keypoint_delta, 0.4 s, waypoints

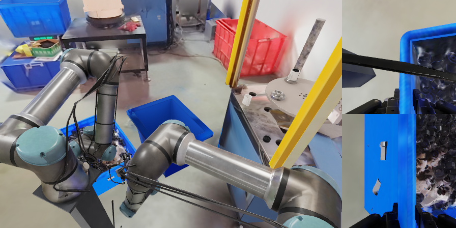R -277 1021 697, -41 71 57, -40 -70 59, 30. L -446 1014 589, -10 93 -35, -55 24 80, 24. Camera 1236, 0 66 75, 100 0 0

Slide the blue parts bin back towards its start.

R488497523487477520511519485 L499500505512496485486508523
